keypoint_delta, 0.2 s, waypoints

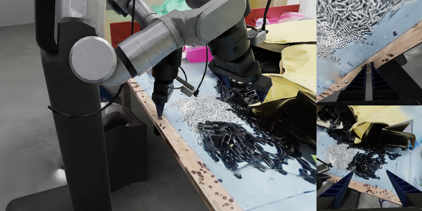R 228 341 670, 45 81 36, 62 0 -78, 103. L 9 544 889, -3 100 1, -29 0 -96, 15. Camera 556, 0 50 87, 100 0 0

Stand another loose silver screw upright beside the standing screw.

L499502499503500514495500486
